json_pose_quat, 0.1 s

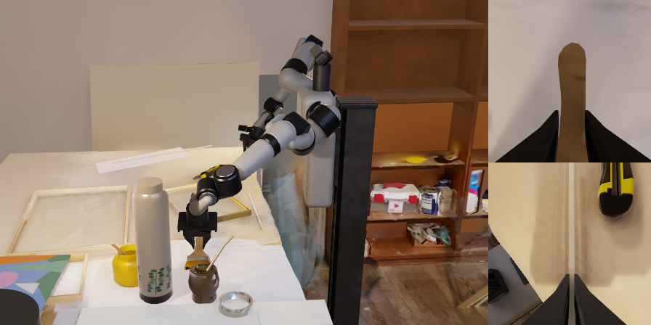R 290 -244 32, 38 56 -73, 83 -56 0, 4. L 414 562 70, 2 -29 -96, -100 -4 -1, 22. Base. Camera 283 1939 810, 1 -94 -34, -100 -1 0
{"right": {"position": [0.290, -0.244, 0.032], "rotation": [0.173, -0.822, -0.436, -0.322], "gripper": 0.004}, "left": {"position": [0.414, 0.562, 0.070], "rotation": [0.099, 0.711, -0.687, 0.111], "gripper": 0.022}, "base": [0.000, 0.000, 0.000]}

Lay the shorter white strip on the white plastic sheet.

{"right": {"position": [0.290, -0.244, 0.057], "rotation": [0.171, -0.822, -0.437, -0.323], "gripper": 0.000}, "left": {"position": [0.415, 0.561, 0.070], "gripper": 0.005}}
